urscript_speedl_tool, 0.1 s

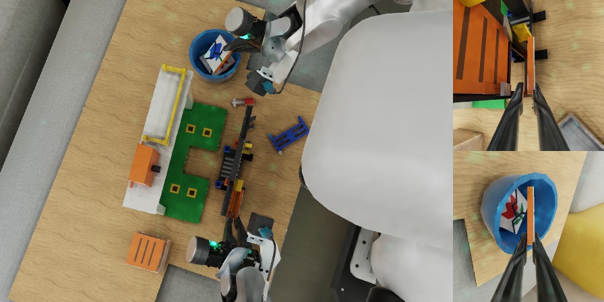R 8 864 345, -68 73 11, -72 -68 11, 6. L 14 882 47, -8 66 75, 91 36 -22, 11. Camera 955, 0 98 18, 100 0 0

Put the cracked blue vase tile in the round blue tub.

speedl(in_tool([0.002, -0.003, 0.012, 0.00, 0.00, 0.00]), a=5) # right
rq_move(255) # right
speedl(in_tool([0.000, 0.000, 0.000, 0.00, 0.00, 0.00]), a=5) # left
rq_move(181) # left
